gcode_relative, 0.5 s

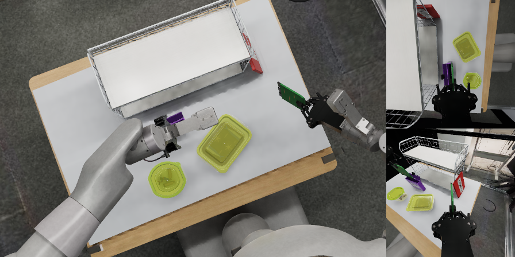R 323 -238 193, 72 45 -53, 52 -86 -3, 4. L 380 103 213, 8 -26 -96, -100 -3 -8, 4. Camera 285 88 1378, 7 -3 -100, -38 -92 0

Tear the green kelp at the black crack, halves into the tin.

T1 G91 G1 X-0.1 Y-8.4 Z-3.3 A-2.1 B1.7 C-1.8 S0.0
T2 G91 G1 X4.2 Y4.2 Z-12.8 A6.5 B-2.7 C1.3 S0.0
